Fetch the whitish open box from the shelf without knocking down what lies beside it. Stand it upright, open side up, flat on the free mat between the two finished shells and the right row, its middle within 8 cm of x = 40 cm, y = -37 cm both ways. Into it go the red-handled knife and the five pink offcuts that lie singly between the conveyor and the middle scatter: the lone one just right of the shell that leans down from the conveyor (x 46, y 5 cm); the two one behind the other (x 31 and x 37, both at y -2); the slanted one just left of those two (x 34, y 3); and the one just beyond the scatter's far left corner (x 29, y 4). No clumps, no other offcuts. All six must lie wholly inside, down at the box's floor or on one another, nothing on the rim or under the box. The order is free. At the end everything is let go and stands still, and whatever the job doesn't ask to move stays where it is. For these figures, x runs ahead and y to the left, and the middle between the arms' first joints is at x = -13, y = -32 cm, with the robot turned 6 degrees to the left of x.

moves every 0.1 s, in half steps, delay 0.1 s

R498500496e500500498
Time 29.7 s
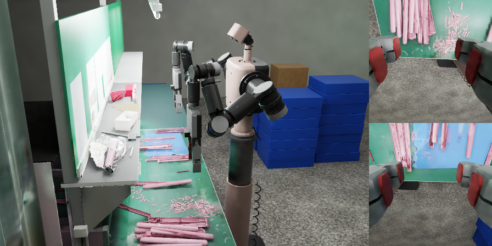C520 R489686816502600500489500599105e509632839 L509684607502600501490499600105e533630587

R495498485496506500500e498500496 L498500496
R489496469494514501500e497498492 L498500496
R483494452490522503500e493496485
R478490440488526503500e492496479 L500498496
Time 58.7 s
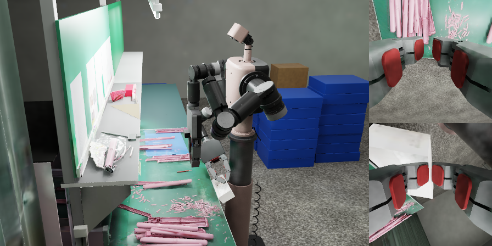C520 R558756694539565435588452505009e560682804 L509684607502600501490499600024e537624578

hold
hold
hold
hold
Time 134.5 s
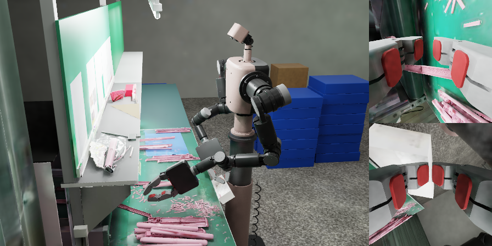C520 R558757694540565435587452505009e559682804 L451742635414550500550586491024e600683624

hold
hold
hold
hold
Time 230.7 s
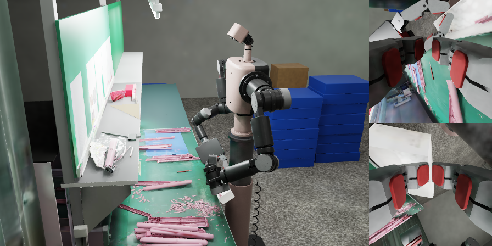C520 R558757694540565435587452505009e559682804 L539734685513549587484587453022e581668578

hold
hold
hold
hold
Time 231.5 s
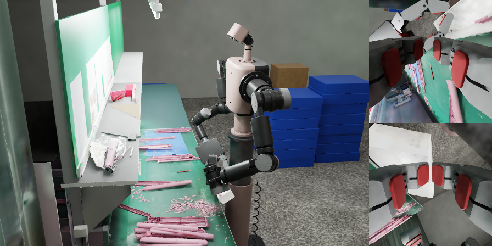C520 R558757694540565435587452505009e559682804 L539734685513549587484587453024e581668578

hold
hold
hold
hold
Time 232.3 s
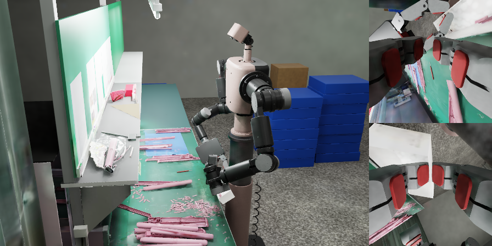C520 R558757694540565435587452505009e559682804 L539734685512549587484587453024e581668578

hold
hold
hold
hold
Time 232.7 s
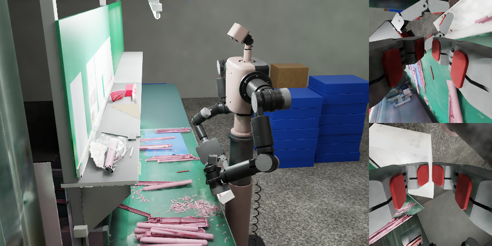C520 R558757694540565435587452505009e559682804 L539734685512549587484587453023e581668578

hold
hold
hold
hold
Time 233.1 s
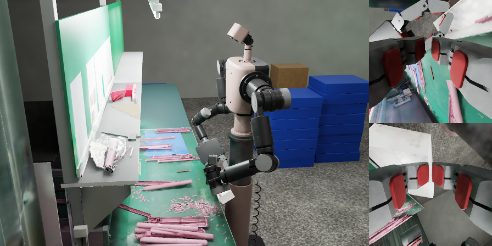C520 R558757694540565435587452505009e559682804 L539734685512549587484587453022e581668578

hold
hold
hold
hold
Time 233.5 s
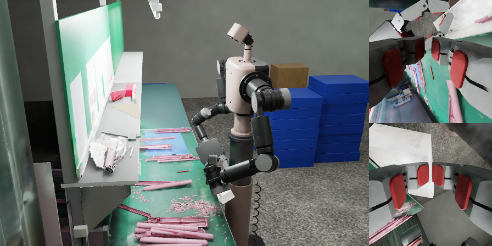C520 R558757694540565435587452505009e559682804 L539734685512549587484587453021e581668578

hold
hold
hold
hold
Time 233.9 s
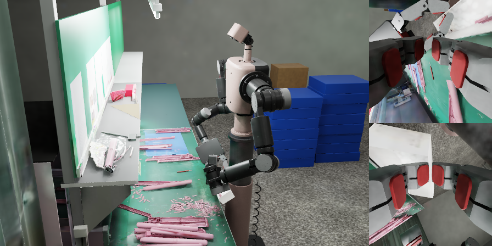C520 R558757694540565435587452505009e559682804 L539734685512549587484587453022e581668578

hold
hold
hold
hold
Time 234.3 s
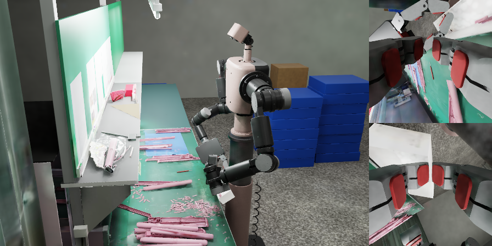C520 R558757694540565435587452505009e559682804 L539734685512549587484587453023e581668578

hold
hold
hold
hold
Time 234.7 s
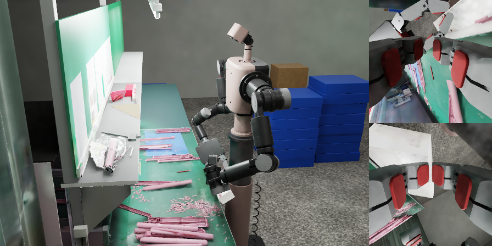C520 R558757694540565435587452505009e559682804 L539734685512549587484587453024e581668578

hold
hold
hold
hold
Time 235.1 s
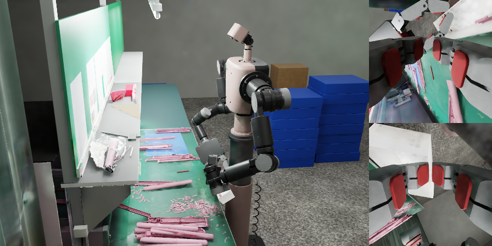C520 R558757694540565435587452505009e559682804 L539734685512549587484587453024e581668578

L498500502e498500502
L489502507500498500500e498502504
L477502514502492502500e501506506
L464504521502488504500e503508510
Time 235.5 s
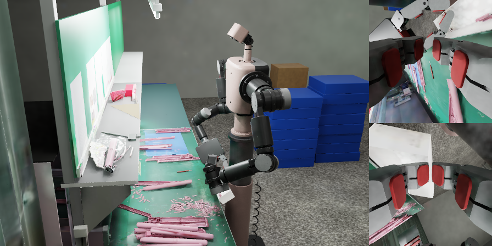C520 R558757694540565435587452505009e559682804 L536734685511549587484587453024e580668578

L453504526502486504500e501510514
L441502530503484506500e498514518
L430502533503480506500e500516520
L422500535504478504500e502516524
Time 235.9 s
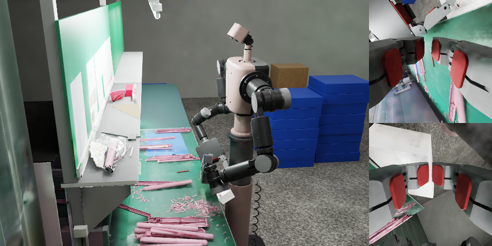C520 R558757694540565435587452505009e559682804 L524735691498548588486587453023e581671581

L414500534503474506500e501518526
L407496531505472507500e505518529
L401492527506470505500e505520533
L393490522505466507500e507520535
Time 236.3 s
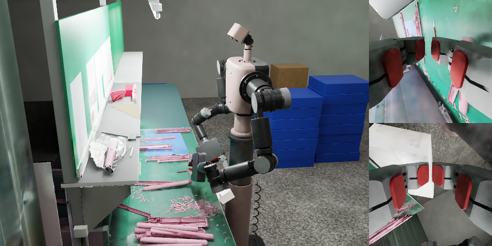C520 R558757694540565435587452505009e559682804 L504735698478544587492588453022e582674587

L390488515505464507500e509518535
L393486508508462503500e506518539
L392484498508460503500e508518541
L393484486508458503500e508518543
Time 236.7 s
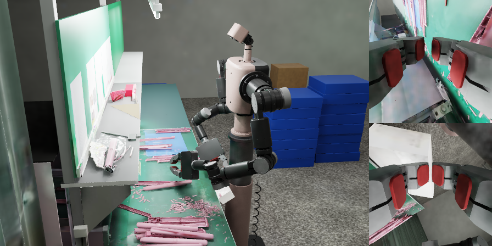C520 R558757694540565435587452505009e559682804 L479732700452539578502590456021e583679595

L396484474508458501500e508516545
L405488465506456499500e506514547
L410486453508454499500e508512547
L423490444508454497500e507512549
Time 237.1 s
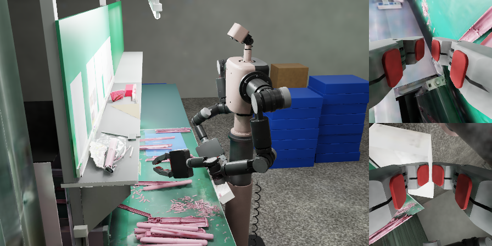C520 R558757694540565435587452505009e559682804 L456729692428536559516592464021e584682605

L436496436509454493500e506508547
L443496426507454495500e505508551
L459502422509454493500e505506551
L472504417507454493500e505502551
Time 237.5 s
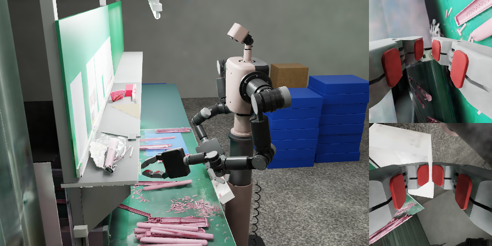C520 R558757694540565435587452505009e559682804 L442728676412536532530593478022e586684616

L486512412507454491500e505502551
L500514416507456489500e505500549
L514516415507456489500e503498549
L528518420507456489500e504496547
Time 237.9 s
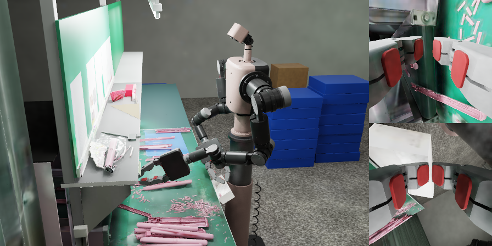C520 R558757694540565435587452505009e559682804 L440731656410543502542590495023e587684627

L540522423505458486500e502494544
L549522430505462486500e504494543
L557522435505464486500e504492539
L562520442505464486500e502492538
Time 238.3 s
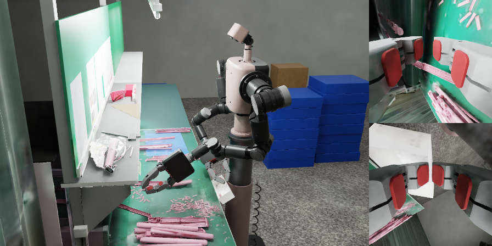C520 R558757694540565435587452505009e559682804 L448735641416551478549586511024e587683635

L565518448503466486500e501490536
L569518454503470486500e501490532
L568514462503472488500e501492528
L565512470503476488500e499490526
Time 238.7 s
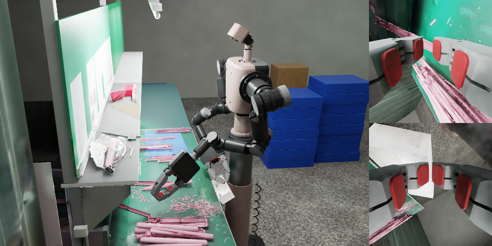C520 R558757694540565435587452505009e559682804 L465740627432560458553580529024e587680644

L559510476501478488500e500492522
L552508481501482490500e498492520
L544504486503486492500e502494516
L535502489503488494500e499494512
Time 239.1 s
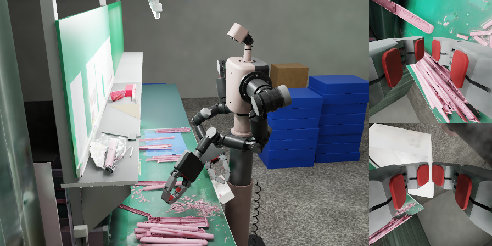C520 R558757694540565435587452505009e559682804 L477742622445566449554575538023e587679648

L527504495500492496500e499496508
L514502497e499498506
L506500501e500498502
L502500500
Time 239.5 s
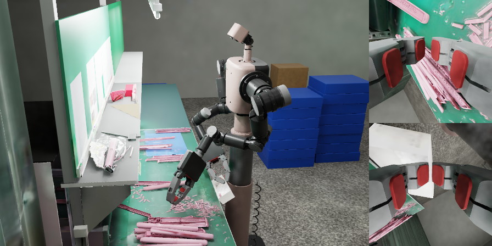C520 R558757694540565435587452505009e559682804 L482742621449568447554573541022e588678650

hold
hold
hold
hold
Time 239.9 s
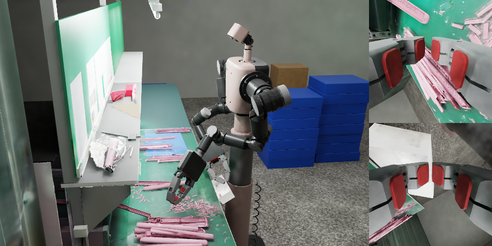C520 R558757694540565435587452505009e559682804 L482742621449568447554573541021e588678650

hold
hold
hold
hold
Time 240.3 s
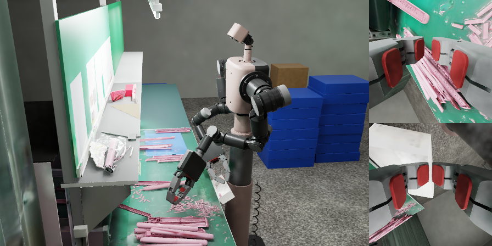C520 R558757694540565435587452505009e559682804 L482742621449568447554573541021e588678650

hold
hold
hold
hold
